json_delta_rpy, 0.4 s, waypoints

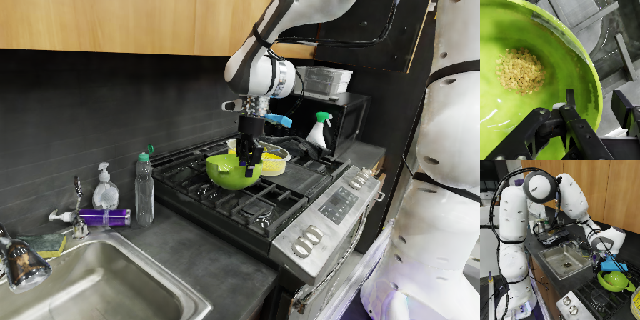R 469 -110 162, -11 16 -98, -87 46 17, 44. Camera 17 528 522, 55 -74 -38, -77 -63 11

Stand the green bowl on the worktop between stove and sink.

{"arm": {"position": {"x": -1.2, "y": -0.4, "z": 3.3}, "rotation": {"roll": 0.0, "pitch": -0.1, "yaw": 0.0}}}
